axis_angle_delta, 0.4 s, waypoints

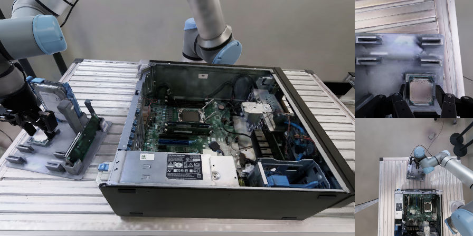R 408 -489 27, 0 0 -100, -17 -99 0, 58. Camera 760 -116 476, -69 5 -72, 2 100 6

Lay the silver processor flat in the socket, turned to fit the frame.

position: 0.0 0.0 -0.2; gripper: 5.4
